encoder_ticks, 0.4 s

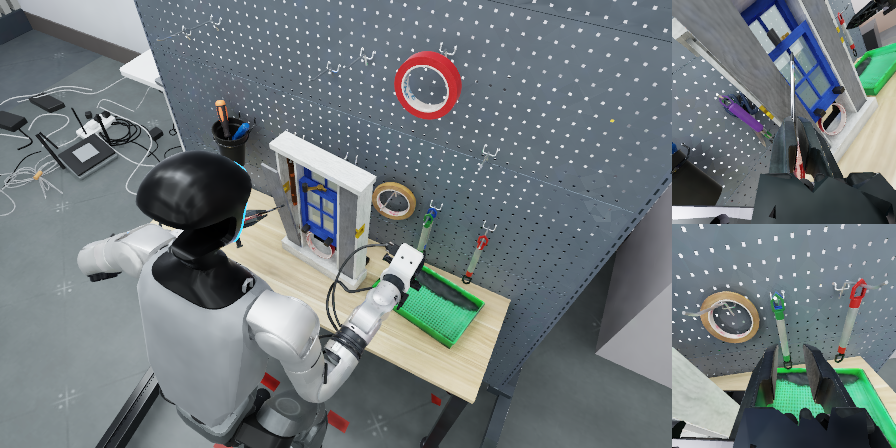R joints -20 -11 -14 -9 18 19 2, 369 -215 207, 99 -2 -13, -4 -99 -13, 27. L joints -3 55 -18 -6 -2 -31 6, 278 138 219, 82 -57 -2, -45 -63 -63, 5. Camera -223 -360 1014, 55 32 -77, 51 -86 0
1826,1927,1887,1950,2252,2262,2071,27,2013,2673,1845,1984,2030,1693,2116,5

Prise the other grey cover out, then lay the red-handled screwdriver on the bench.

1938,1987,1964,1909,2255,2105,2174,28,1964,2592,1779,2011,1959,1649,2068,0
